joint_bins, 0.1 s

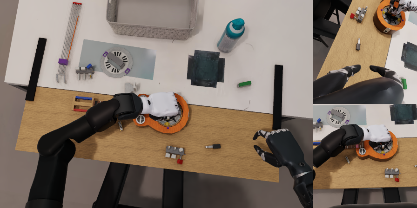R joints -22 -84 29 -10 4 -6 11, 395 -332 173, 6 53 -85, 91 31 26, 17, tips -16 97 166, -15 140 177, -33 104 137, -39 104 115, -53 104 115. L joints -63 17 -58 24 24 -19 -29, 452 -57 72, -43 -19 -88, 28 -96 6, 8, tips 41 113 146, 40 153 143, 50 116 106, 63 116 91, 86 113 82. Camera 297 -33 1038, 20 3 -98, 14 -99 0

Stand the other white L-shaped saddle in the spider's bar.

128 128 128 128 128 128 128 83 128 128 128 128 128 128 128 128 128 128 128 128 128 128 128 128 128 128 129 128 128 129 0 128 128 128 128 128 128 128 128 128 128 128 128 128 128 128
